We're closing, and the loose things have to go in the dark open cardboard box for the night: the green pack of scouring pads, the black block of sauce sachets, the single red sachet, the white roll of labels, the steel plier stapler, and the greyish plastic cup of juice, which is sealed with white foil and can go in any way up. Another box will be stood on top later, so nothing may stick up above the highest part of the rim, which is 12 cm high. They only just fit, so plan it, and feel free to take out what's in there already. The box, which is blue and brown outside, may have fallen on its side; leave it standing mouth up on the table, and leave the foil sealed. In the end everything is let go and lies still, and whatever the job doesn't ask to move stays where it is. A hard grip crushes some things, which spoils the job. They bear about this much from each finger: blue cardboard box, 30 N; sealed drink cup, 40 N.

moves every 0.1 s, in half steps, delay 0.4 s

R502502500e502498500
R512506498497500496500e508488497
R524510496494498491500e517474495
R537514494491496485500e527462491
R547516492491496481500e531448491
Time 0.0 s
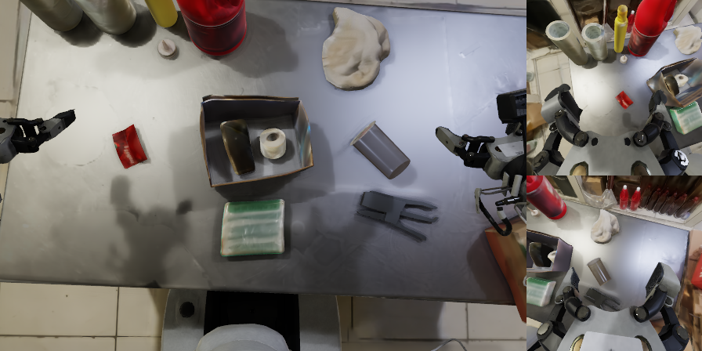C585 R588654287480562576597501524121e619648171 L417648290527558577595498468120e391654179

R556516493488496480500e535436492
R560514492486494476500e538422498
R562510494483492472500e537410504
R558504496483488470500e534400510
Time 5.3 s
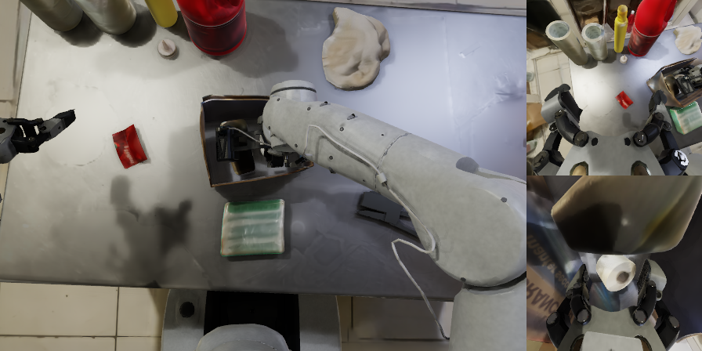C585 R510713283488599500493499600089e560598244 L417648290527558577595498468120e391654179

R500506502e486494498
R502502502e486492498
R505498503
R503498504
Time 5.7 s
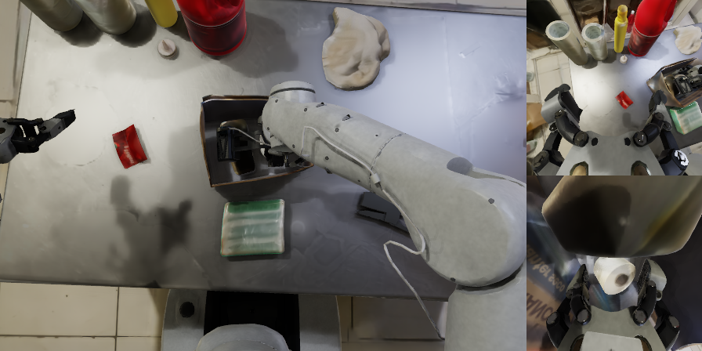C585 R510715284488599500493499600089e558599244 L417648290527558577595498468120e391654179

hold
hold
hold
hold
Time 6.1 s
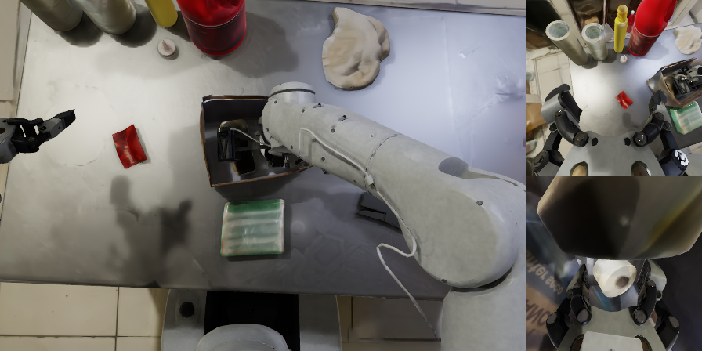C585 R510716284488599500493499600089e557598244 L417648290527558577595498468120e391654179

R500500500500502500460
R500500500500502500460
R500500502500500500460
R500500500500500500460
R500500500500500500460
R500500498500500500460
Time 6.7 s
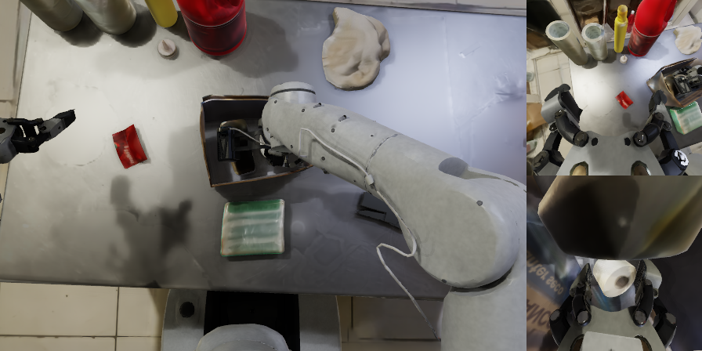C585 R510716284488599500494499600072e557598244 L417648290527558577595498468120e391654179

R500472500
R500444500
R499416504
R498404502
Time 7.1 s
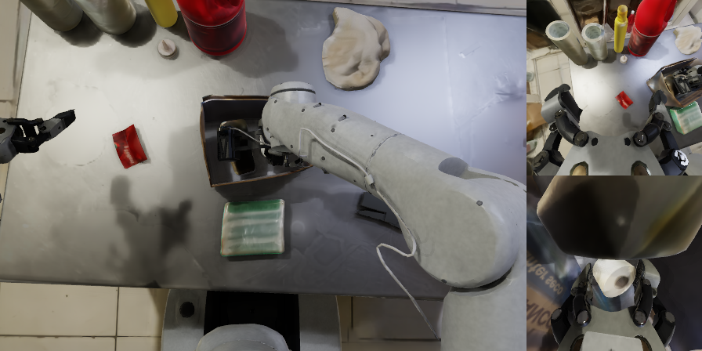C585 R510716284488599500494499600072e557596244 L417648290527558577595498468120e391654179

R500398502500502502490
R500398502500506502490
R507422495502520502490
R512446488502532502490
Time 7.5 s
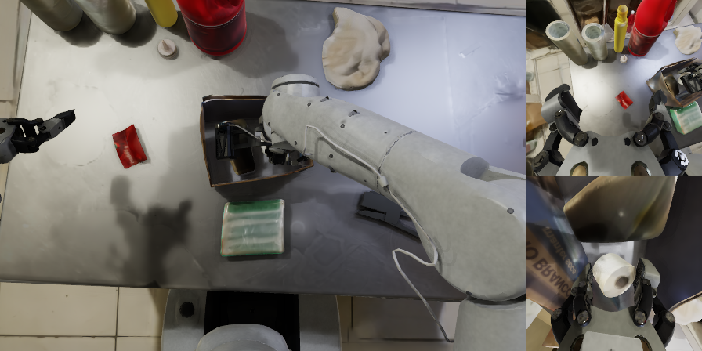C585 R510702283488599500494499600072e559588242 L417648290527558577595498468120e391654179

R517466479500536500490
R515472479500536500490
R515478479498536500490
R517482481500536500490
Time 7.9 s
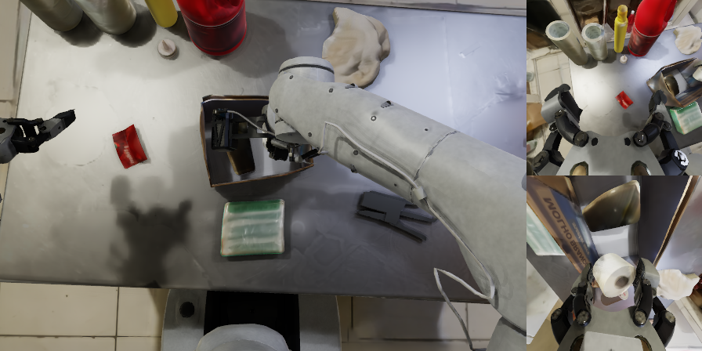C585 R512686282487599502508499600072e564577238 L417648290527558577595498468120e391654179

R515486481500536502490
R514490477498536502490
R515492479500538502490
R515494479500538500490
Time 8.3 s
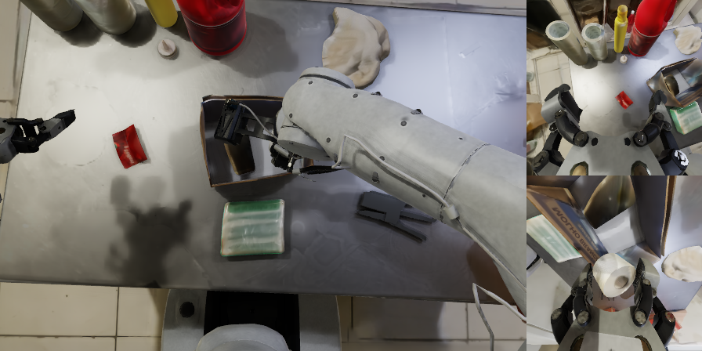C585 R515682278489599506535499594072e568571235 L417648290527558577595498468120e391654179

R513496480498536502490
R513498480500536502490
R515498479500536502490
R512498478500536502490
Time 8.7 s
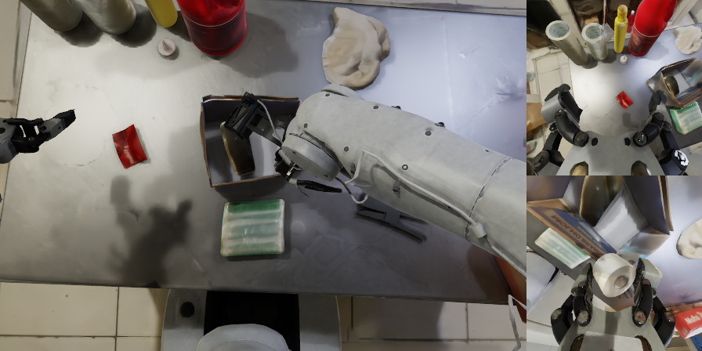C585 R518681274490599509560499580072e572568233 L417648290527558577595498468120e391654179

R513498480500538502490
R513500480498536502490
R513500480498536502490
R513502480500538502490
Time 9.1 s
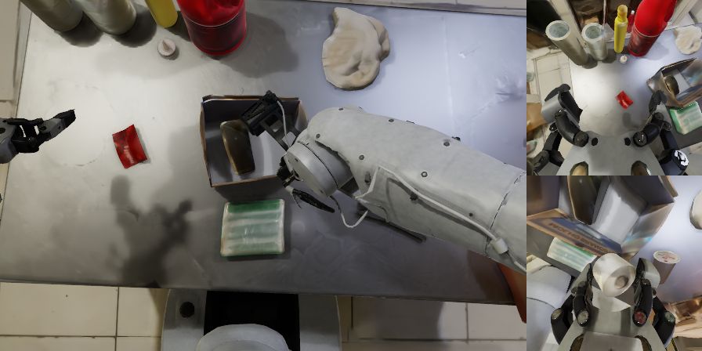C585 R521681270492599511580499560072e576567231 L417648290527558577595498468120e391654179

R513506480500536502490
R512510478498536502490
R512512476498538502490
R512512476498536502490e510506500
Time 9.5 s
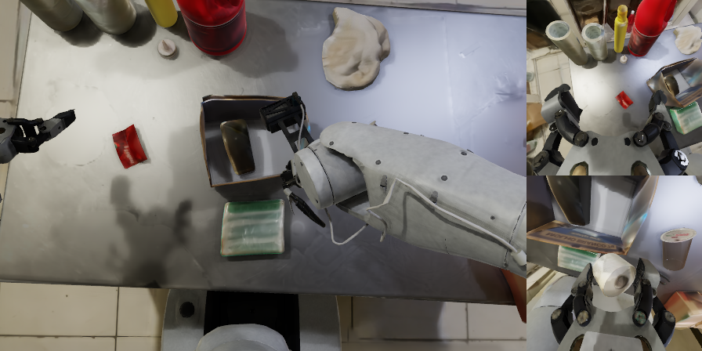C585 R524681267495599513593500536072e581568230 L417648290527558577595498468120e391654179

R512516476498536502490e502500500
R519516481500536498490
R517516481500536500490
R512520478498538502490e494498501
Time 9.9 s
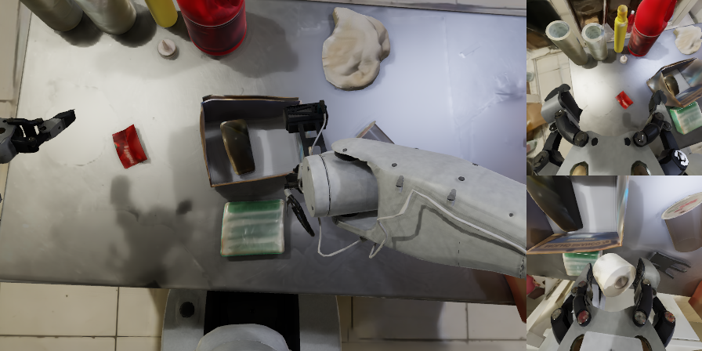C585 R527683262497599513600502509072e585570230 L417648290527558577595498468120e391654179

R514520475498538502490e480484499
R521518482502536498490
R519518483500536498490
R515522479498536500490
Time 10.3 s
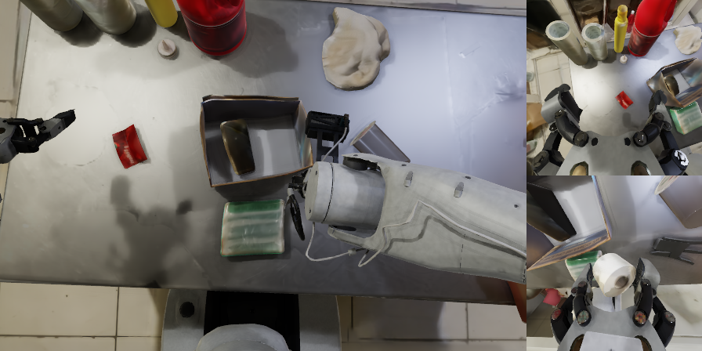C585 R529686258500599513598502480072e586571230 L417648290527558577595498468120e391654179

R514526477498536500490e483496505
R516528475500536500490e483498505
R521528478500536498490
R519530479498538500490
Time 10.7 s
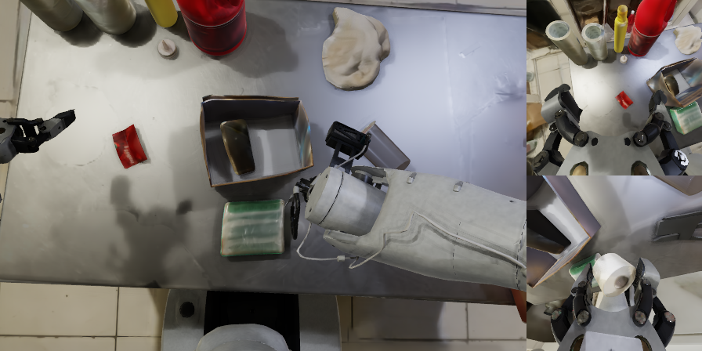C585 R533690255504599513589502455072e584570230 L417648290527558577595498468120e391654179

R516536477498538500490
R516536477500536500490
R511524482498520500490
R510520484498516500490
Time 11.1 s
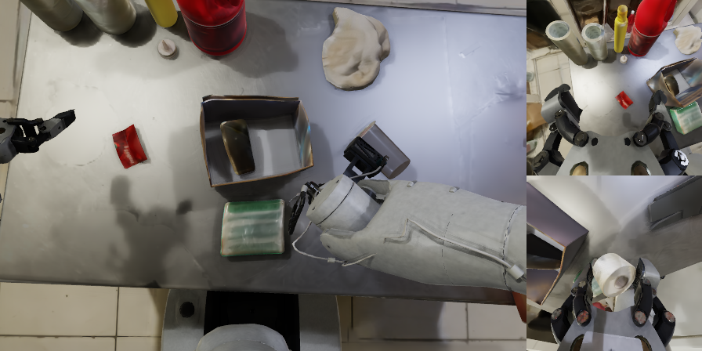C585 R536695251507599511573502432072e582571232 L417648290527558577595498468120e391654179

R508520488500520500490
R508522487498518500490
R506518489498514500490
R505512493500510500490
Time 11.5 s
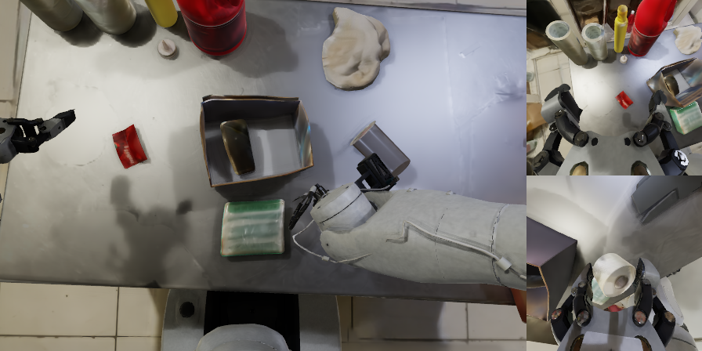C585 R538700249509599510559503419072e582575234 L417648290527558577595498468120e391654179

R505510495500508500490
R505512493500510500490
R505514491498510500490
R505514491498510500490
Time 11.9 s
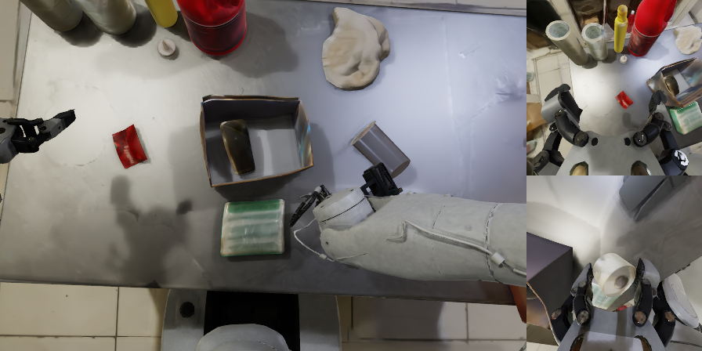C585 R540704247510599508550503414072e583577235 L417648290527558577595498468120e391654179

R504508497500506500490
R502504498
hold
hold
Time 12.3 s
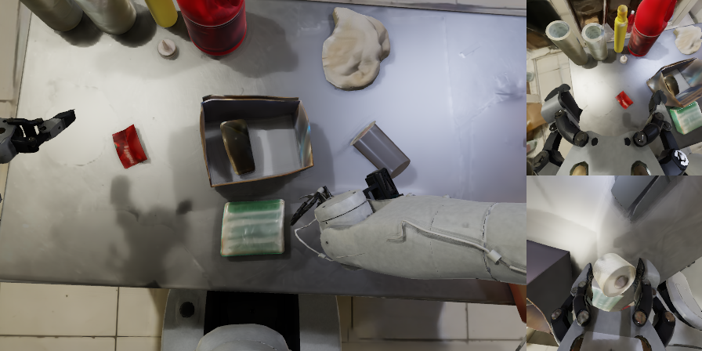C585 R540706246510599507545502411072e583579235 L417648290527558577595498468120e391654179

hold
R500518500
R500530500
R502534498
R500520498
R500516498
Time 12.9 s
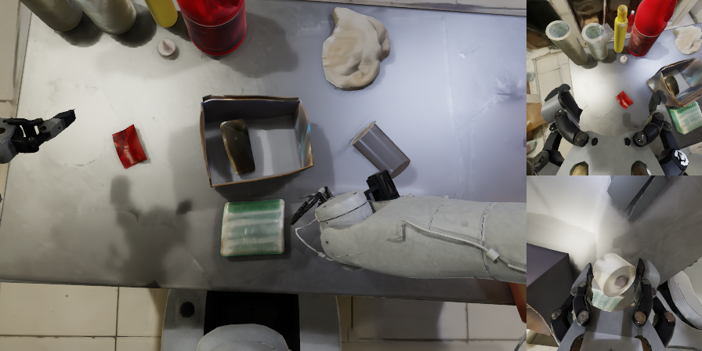C585 R541707246510599508544503410072e583580236 L417648290527558577595498468120e391654179

R498516500
R500518498
R500514498
R500512498
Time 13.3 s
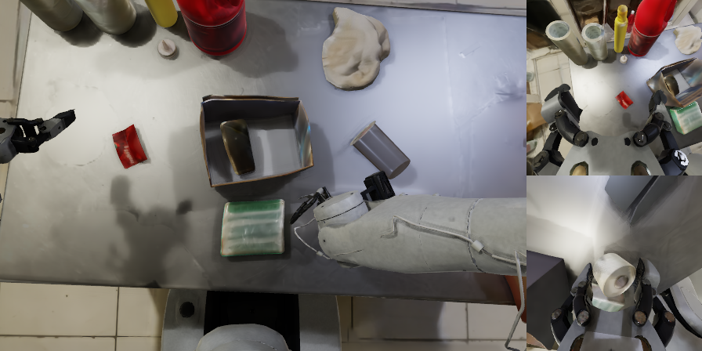C585 R541712246510599508544502410072e582584238 L417648290527558577595498468120e391654179

R498514500
R498514500
R500510498
R500504498e506510501
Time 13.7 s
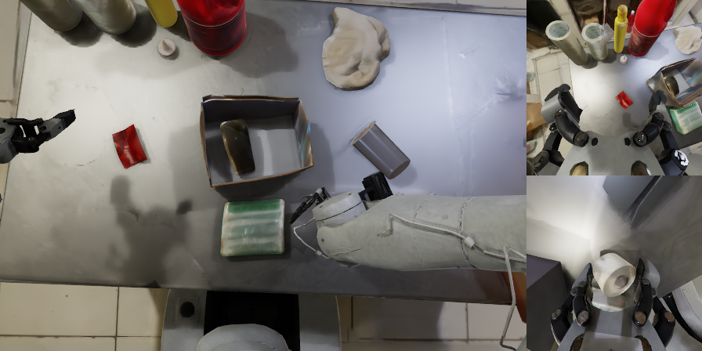C585 R541715246510599508544502410072e581586239 L417648290527558577595498468120e391654179

hold
hold
hold
hold
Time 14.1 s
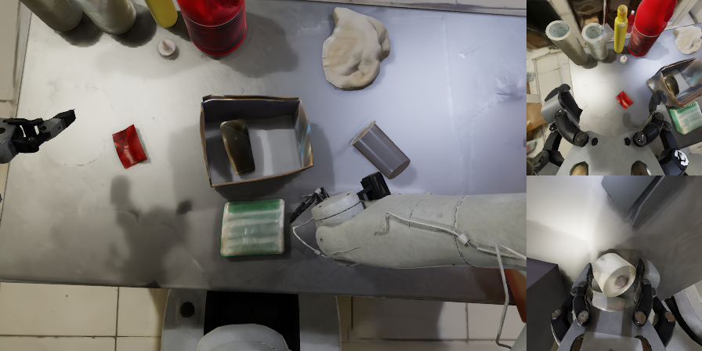C585 R541716246510599508544502410072e581588239 L417648290527558577595498468120e391654179

R498502498500500500516
R498502498500500500516
R500502500500500500514
R500500502
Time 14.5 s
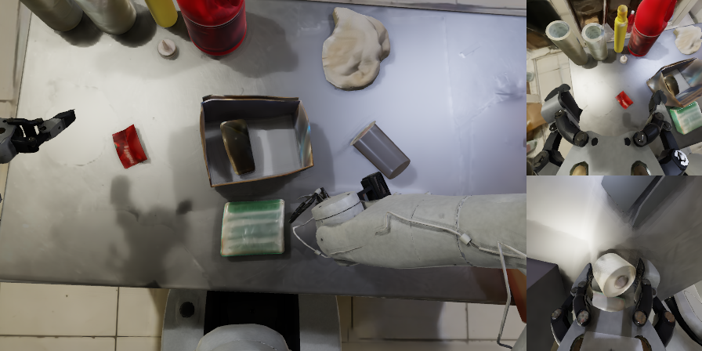C585 R541716246510599508544502410072e582588239 L417648290527558577595498468120e391654179

hold
hold
hold
R500472500
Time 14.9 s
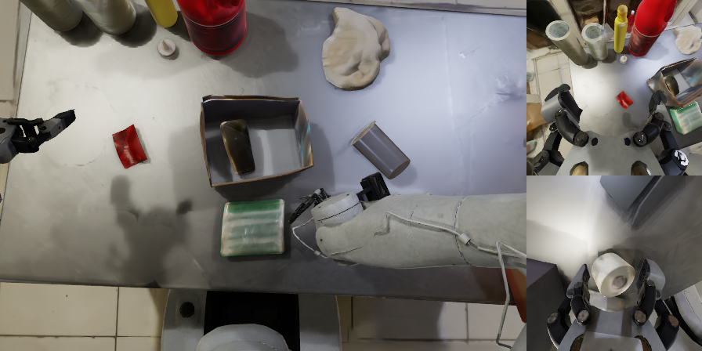C585 R541717246510599507544502410087e582587239 L417648290527558577595498468120e391654179

R500442500
R507420505500504500500
R515412508500508500500
R540446509502522498500
R561482510501534496500
R576504504499540496500e561514476
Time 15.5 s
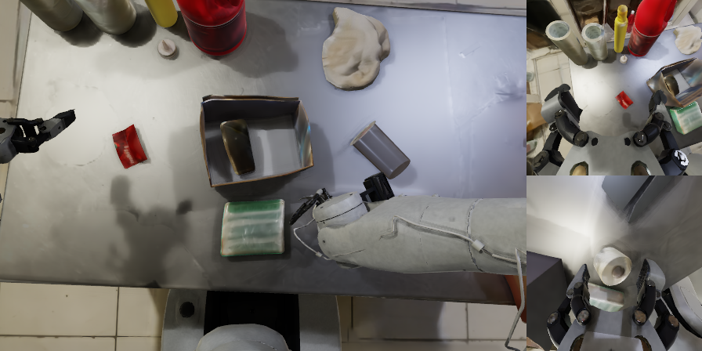C585 R541708245511599506543501410087e585582236 L417648290527558577595498468120e391654179

R576506507499540496500e564520473
R574508504497540496500
R567508503497536496500
R545504505499524496500
